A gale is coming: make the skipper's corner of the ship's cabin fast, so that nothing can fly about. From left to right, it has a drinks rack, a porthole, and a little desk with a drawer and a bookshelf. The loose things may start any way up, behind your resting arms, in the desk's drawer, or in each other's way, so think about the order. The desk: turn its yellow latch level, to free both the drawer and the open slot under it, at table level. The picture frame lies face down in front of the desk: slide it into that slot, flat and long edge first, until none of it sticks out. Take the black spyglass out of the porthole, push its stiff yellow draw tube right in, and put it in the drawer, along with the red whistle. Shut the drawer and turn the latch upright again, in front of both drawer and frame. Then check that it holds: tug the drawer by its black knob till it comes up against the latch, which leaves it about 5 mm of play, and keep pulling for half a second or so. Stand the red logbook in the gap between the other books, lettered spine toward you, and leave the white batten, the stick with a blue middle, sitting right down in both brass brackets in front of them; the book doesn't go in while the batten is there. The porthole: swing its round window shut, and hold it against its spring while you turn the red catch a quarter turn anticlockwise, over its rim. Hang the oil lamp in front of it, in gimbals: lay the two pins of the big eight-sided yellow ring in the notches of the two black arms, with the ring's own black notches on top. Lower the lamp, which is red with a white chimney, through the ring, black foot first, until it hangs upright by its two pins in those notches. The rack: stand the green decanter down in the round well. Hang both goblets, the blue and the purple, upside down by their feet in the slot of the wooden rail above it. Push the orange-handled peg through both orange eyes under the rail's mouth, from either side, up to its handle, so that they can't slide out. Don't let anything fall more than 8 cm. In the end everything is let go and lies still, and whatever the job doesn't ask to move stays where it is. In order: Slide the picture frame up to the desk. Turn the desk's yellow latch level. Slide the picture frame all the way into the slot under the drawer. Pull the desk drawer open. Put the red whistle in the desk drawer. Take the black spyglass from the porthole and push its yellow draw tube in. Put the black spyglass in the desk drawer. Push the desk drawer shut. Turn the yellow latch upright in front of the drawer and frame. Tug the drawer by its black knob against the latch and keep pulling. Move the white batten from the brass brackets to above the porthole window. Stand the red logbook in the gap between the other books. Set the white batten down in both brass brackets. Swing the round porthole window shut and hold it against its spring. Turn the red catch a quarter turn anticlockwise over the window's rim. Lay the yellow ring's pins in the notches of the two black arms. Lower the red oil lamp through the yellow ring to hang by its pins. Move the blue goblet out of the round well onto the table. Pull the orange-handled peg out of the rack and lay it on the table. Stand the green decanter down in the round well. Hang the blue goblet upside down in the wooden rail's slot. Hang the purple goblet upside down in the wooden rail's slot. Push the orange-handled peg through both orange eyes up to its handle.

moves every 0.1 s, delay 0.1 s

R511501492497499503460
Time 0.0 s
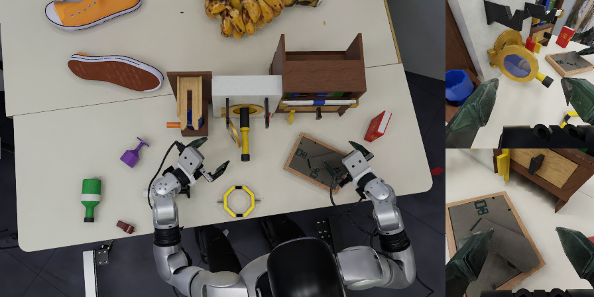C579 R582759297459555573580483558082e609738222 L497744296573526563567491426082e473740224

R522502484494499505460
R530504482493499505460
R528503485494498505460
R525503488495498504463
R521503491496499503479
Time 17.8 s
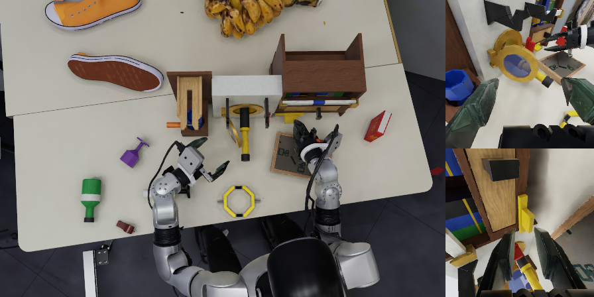C579 R554756316473549583504586450031e572753237 L497744296573526563567491426082e473740224

R507484484501491481540
R502488484500489479524e508499505
R499493484499489479512e507498505
R499495485499489479500
R500499484499489479500
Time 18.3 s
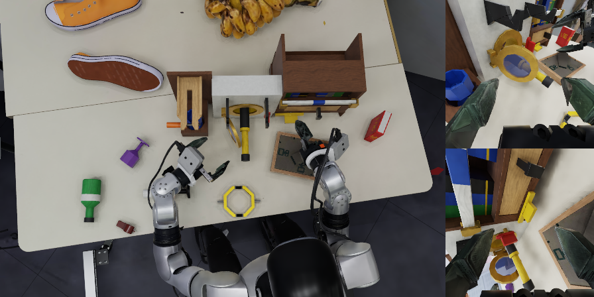C579 R555750310476555580535582454080e576753238 L497744296573526563567491426082e473740224

R497501482498487479500
R496504480497487480500
R497505479496487480500
R498508478496487481500
R499510477495487481500
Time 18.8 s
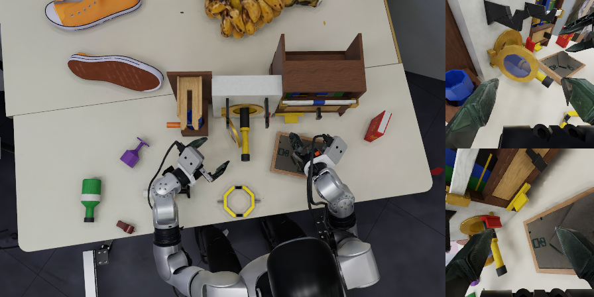C579 R554750302480564574566565463080e583751241 L497744296573526563567491426082e473740224

R500513475494487481500
R502516473493488481500
R502519470491489484500
R502519469491489485500
R506520468491490484500
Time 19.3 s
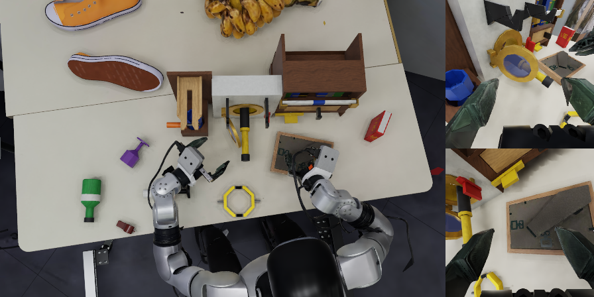C579 R555754291486573567590538477080e600741246 L497744296573526563567491426082e473740224

R510520468491490483500
R514520469491491485500
R515519471492492487500
R513514477494494490500
R510507488498497493500
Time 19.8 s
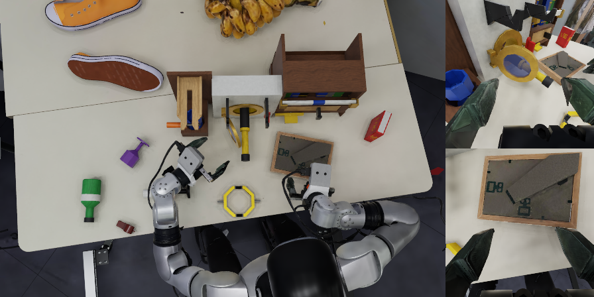C579 R559762277494583555599514491080e608728251 L497744296573526563567491426082e473740224

R510505494499498495500
R511506496499498495500
R511506497500498496500
R509506497500498496500
R508504498500499497500
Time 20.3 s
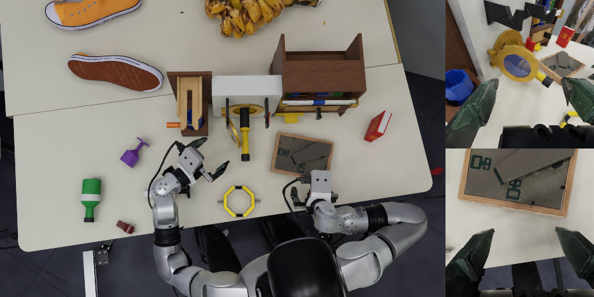C579 R562765273497586551600505497080e610724251 L497744296573526563567491426082e473740224

R507503499500499497500
R508504498500499497500
R508504498500499497500e503492500
R507502500e502492502
R504500502
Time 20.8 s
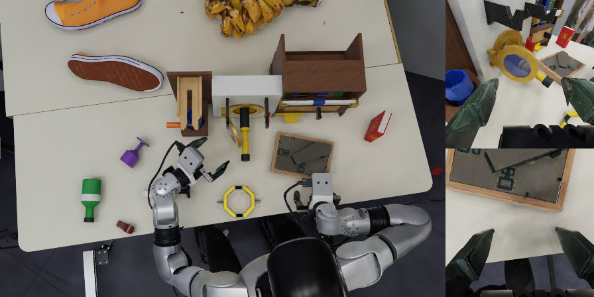C579 R565768271499587549600501500080e612723250 L497744296573526563567491426082e473740224

hold
R501498503
R501497503
R501497503
R500498502
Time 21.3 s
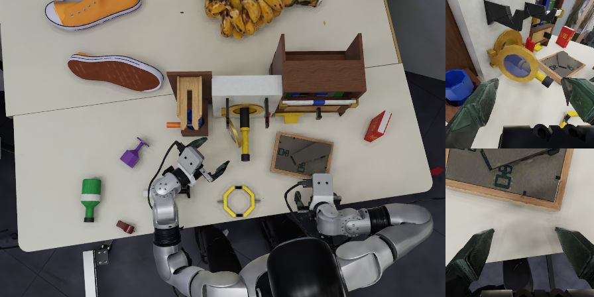C579 R565768271500587549600501500080e612721250 L497744296573526563567491426082e473740224

R500498501
hold
hold
hold
hold
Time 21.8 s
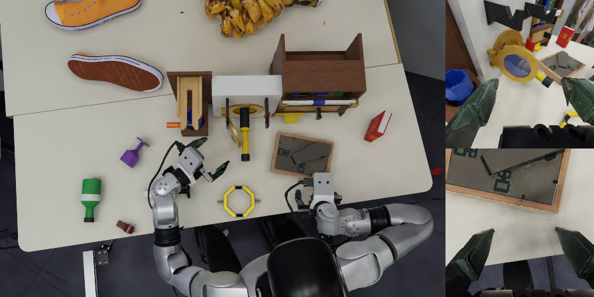C579 R566768272500586550600501499080e612721250 L497744296573526563567491426082e473740224

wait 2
R499504506
R499509513
R501511520501500499500
R505511526502502497500
R505507528502503497500
R506505529502504497500
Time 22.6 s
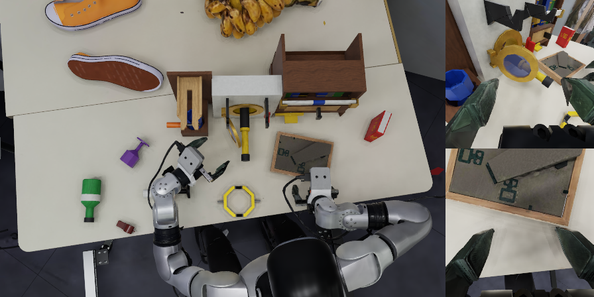C579 R564770276497586551600503502080e611721252 L497744296573526563567491426082e473740224

R506503521501504497500
R506503520503505498500
R505502520504506498500
R505501523506507498500
R505500519505506498500
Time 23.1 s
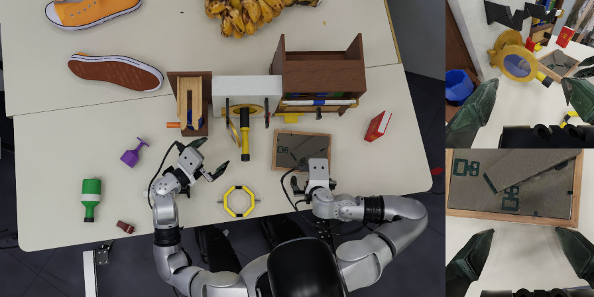C579 R563771282499585553600502499080e609722254 L497744296573526563567491426082e473740224

R506500518505506498500
R506499518506506497500
R505499519507507498500
R505500518507507498500
R506500518506507497500
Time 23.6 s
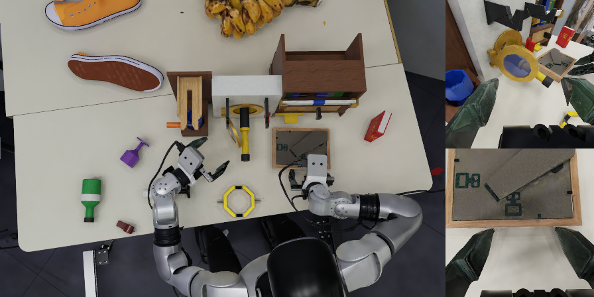C579 R562770287501582557600503494080e607724255 L497744296573526563567491426082e473740224

R507501516505507497500
R507500513504505497500
R507500510503504498500
R507500509502503498500
R507501508502503498500
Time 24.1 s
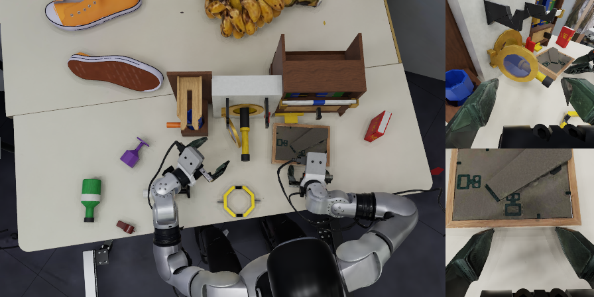C579 R562770289503580560600502491080e606726255 L497744296573526563567491426082e473740224

R507501508501503498500
R505500507501503498500
R503500504
R502500501
hold
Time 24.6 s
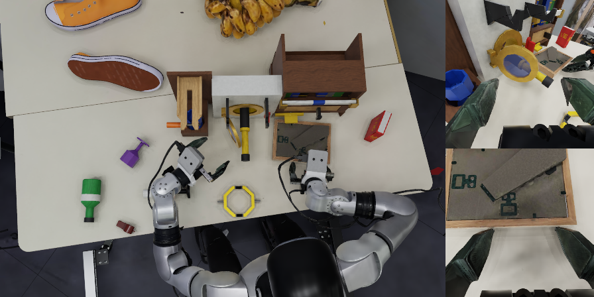C579 R563771291507579561599501488080e606726256 L497744296573526563567491426082e473740224

hold
R499500503501500500500
R499500506503501500500
R498500509504501500500
R498499510505501499500
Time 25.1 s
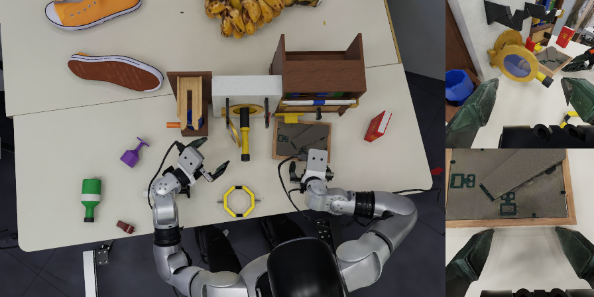C579 R563771292508578562599501487080e606726256 L497744296573526563567491426082e473740224

R499499508504500499500
R500499508504500499500
R501499508504499499500
R501500509504499499500
R501500509504499500500
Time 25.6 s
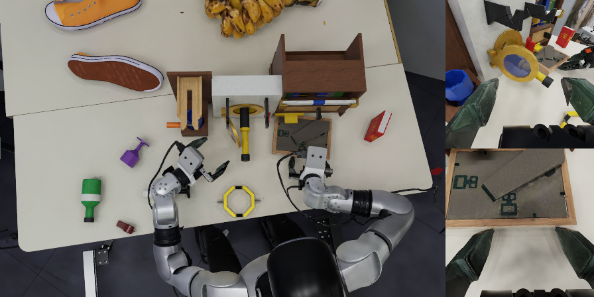C579 R563771295509575565599500486080e605727256 L497744296573526563567491426082e473740224

R501499508504499500500
R502499508504498499500
R503499508504498499500
R504500508504497499500
R504500508504497499500
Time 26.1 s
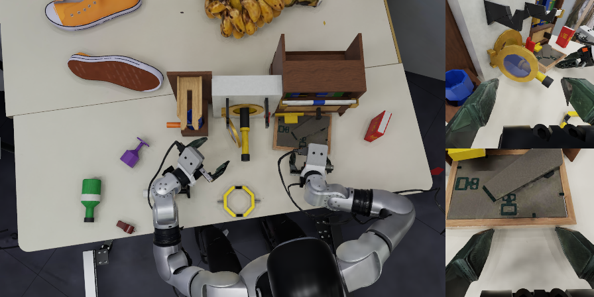C579 R564771298508572569599501488080e605727256 L497744296573526563567491426082e473740224

R503500506503498499500
R503501506503498499500
R504501506503497499500e503502494
R505501507504497499500
R505499508504497499500
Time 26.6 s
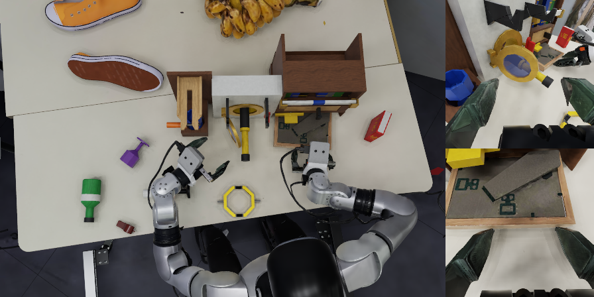C579 R566771301506569572600501491080e606726256 L497744296573526563567491426082e473740224

R503497508504497499500
R503498508504498499500
R502499508504498499500
R503500509504498499500
R503500509504498500500
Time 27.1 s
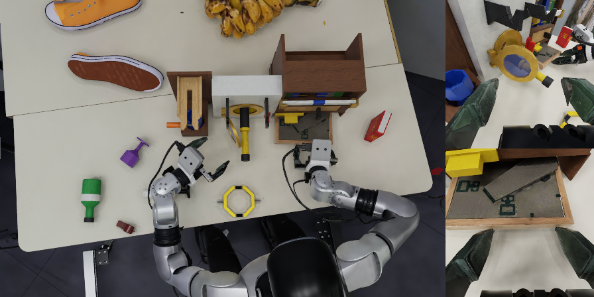C579 R567771304504565576600501494080e607726255 L497744296573526563567491426082e473740224

R503500509504498500500
R503500509504498499500
R504500509505498499500
R503500506504499499500
R502499506503499500500
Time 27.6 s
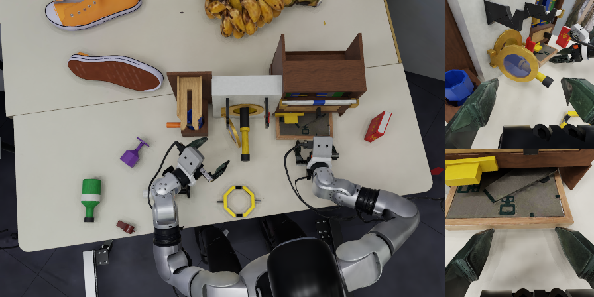C579 R568771308502561579600501497080e607726254 L497744296573526563567491426082e473740224

R502500506503499500500
R501500508504499500500
R502499509505499499500
R502500509504499499500
R501500509504499499500
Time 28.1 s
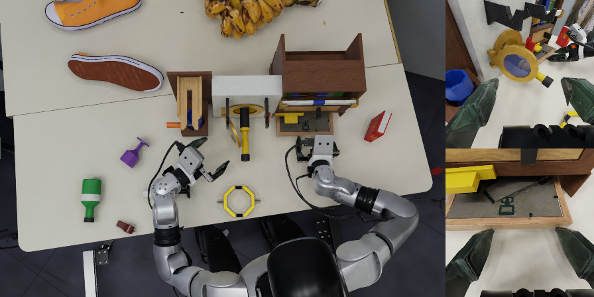C579 R568771311501557582600501498080e607727254 L497744296573526563567491426082e473740224

R501499509505499500500
R501498510505499500500
R500498508504499500500
R500499507504499500500
R500498508504499500500
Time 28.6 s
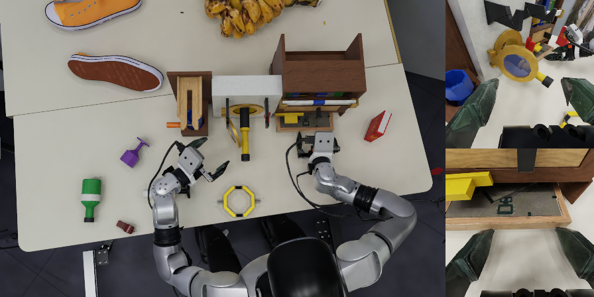C579 R569771314500553585600501499080e606728255 L497744296573526563567491426082e473740224

R500498510505499500500
R500499510505500499500
R500498510505500499500
R500497510505499499500
R500497510505499500500
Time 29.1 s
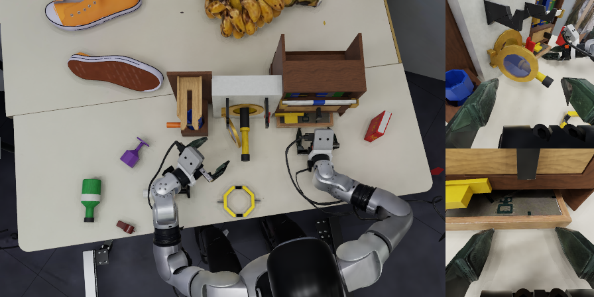C579 R569772318500549587600501499080e604729255 L497744296573526563567491426082e473740224

R500497511505499500500
R500497508504499500500
R500497508505499500500
R499497509505499500500
R499498510505500500500
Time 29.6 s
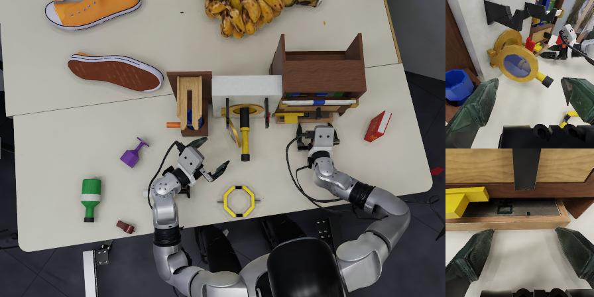C579 R569772321499544590600501500080e603730255 L497744296573526563567491426082e473740224

R500498510505500499500
R500498510505499499500
R500497510506499499500
R500497510506499500500
R499497508504500500500
